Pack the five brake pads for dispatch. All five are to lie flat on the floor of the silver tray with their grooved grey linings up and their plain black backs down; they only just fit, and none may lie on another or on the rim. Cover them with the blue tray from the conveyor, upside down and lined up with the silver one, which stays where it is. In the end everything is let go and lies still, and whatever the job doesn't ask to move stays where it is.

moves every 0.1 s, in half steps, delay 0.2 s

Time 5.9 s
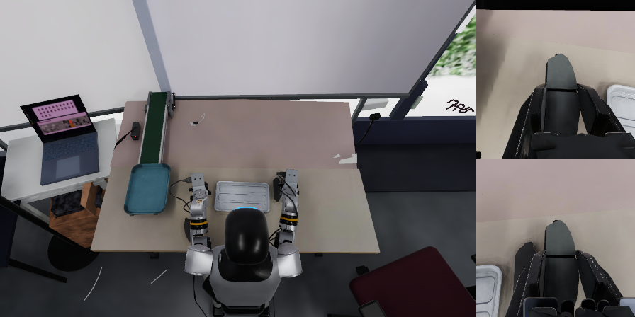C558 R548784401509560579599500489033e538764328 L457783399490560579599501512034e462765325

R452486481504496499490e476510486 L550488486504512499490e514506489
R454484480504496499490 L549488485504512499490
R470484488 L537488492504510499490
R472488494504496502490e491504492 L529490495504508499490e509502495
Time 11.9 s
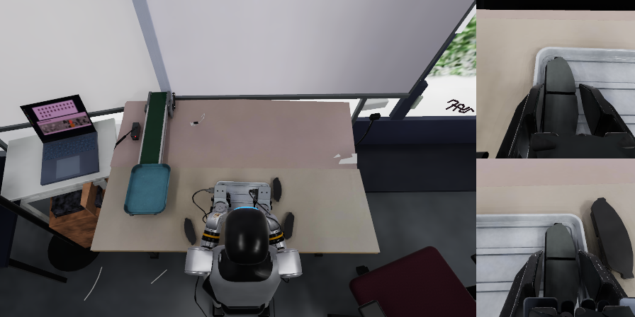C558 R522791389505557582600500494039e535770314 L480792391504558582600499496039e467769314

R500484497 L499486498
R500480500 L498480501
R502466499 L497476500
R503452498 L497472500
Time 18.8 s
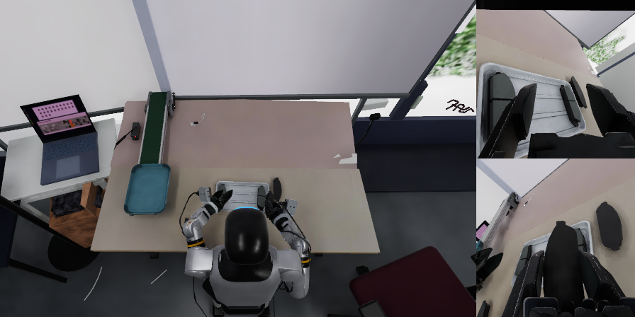C558 R525770374462526589574566512037e547770294 L486769384559517579564430467056e464770308

R446458525521482547490 L505482486506510462500
R447458524520482545490 L503482485506510462500
R447458524520482545490 L505482486508510461500
R447458524520482545490 L505482486508512461500
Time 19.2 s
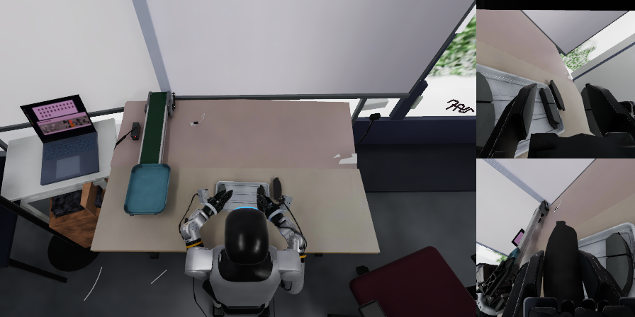C558 R516765378449505586552581526037e544771298 L488766382566500575545420460056e464770307

R447458524520480545490 L505482486506510462500
R464468513516486530490 L501490489503506475500
R467470510515488529490 L500490490503506478500
R465466510515488529490 L500490490504506476500
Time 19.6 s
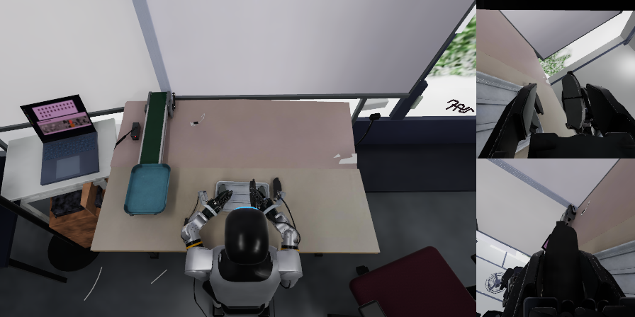C558 R509761383443486581530588537037e540772302 L489762380569483571525415455056e464770307

R465464514516488530490 L501490492503506475500
R475470507512490521490 L499494496502504483500
R478474504511492517490 L499496496502504486500
R478470504512492519490 L499494496502504486500
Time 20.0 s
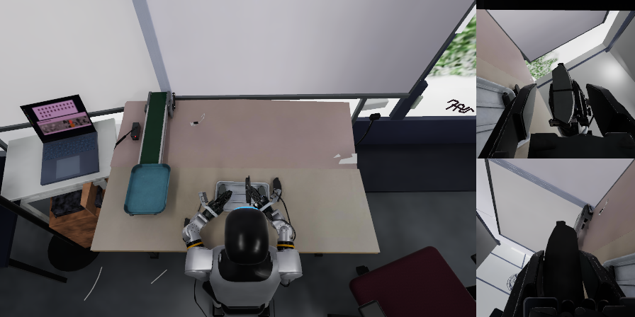C558 R505759385442475577517589542037e537772306 L490761379569474568514413452056e465770306

R477468506513492520490 L498494494502504486500
R477470506512492519490 L501494494502504486500
R478470504511492517490 L501494494503502488500
R477470503511492517490 L501494494503502488500
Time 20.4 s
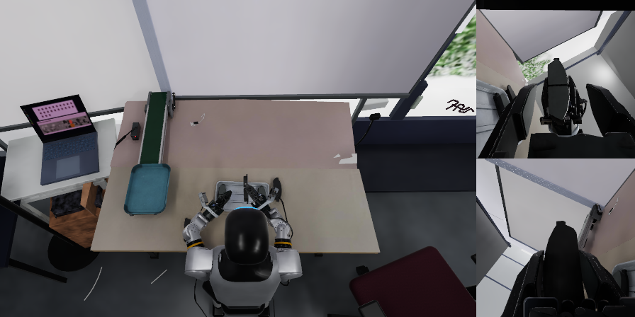C558 R503758386442468575509589545037e536772308 L490760378568468566507413451056e465770307

R481472502511492514490 L499494496501502489500
R484474500509494511490 L500498497499502493500
R489476499509496508490
R490476497508496507490
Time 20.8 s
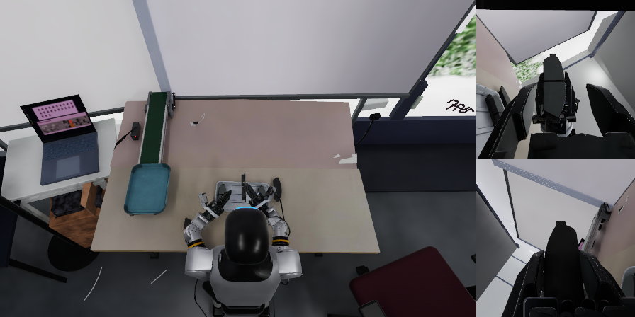C558 R501757387442464573503588547037e535772309 L490759378567464565502413450056e465770307

R490476497508496507490
R490476497507496505490
R493480498507496505490
R496484498505498503490
